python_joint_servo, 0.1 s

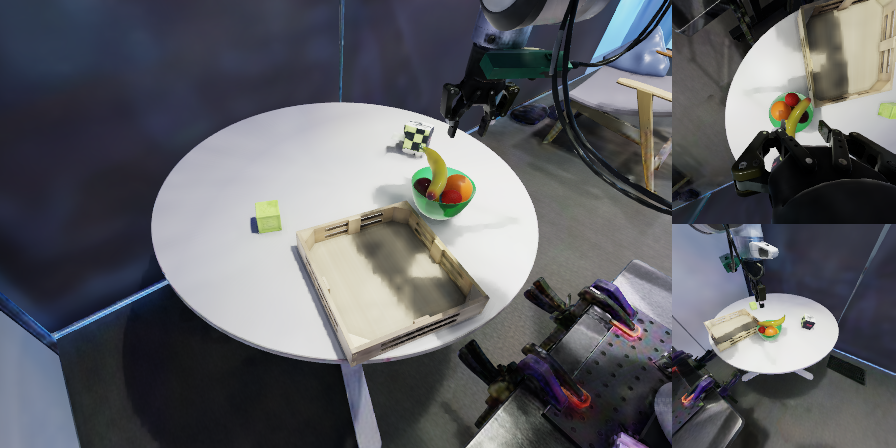R joints -5 8 -7 -124 4 133 16, 546 -107 242, 1 3 -100, 49 87 3, 62. Camera 208 491 601, 56 -44 -70, -61 -79 1
arm.servo_j([-0.088, 0.142, -0.119, -2.169, 0.066, 2.316, 0.278])
arm.gripper.move(0.062)

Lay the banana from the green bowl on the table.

arm.servo_j([-0.088, 0.286, -0.138, -2.051, 0.042, 2.373, 0.357])
